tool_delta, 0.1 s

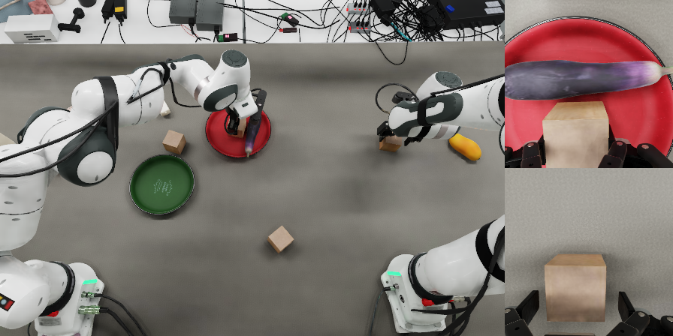R 541 1010 544, 0 100 -1, 98 0 -19, 89. L -38 1005 603, -1 100 0, -24 -1 -97, 59. Camera 1053, 2 92 39, 100 -2 0

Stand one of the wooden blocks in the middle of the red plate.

R512498510500502500499 L506494507500500500460
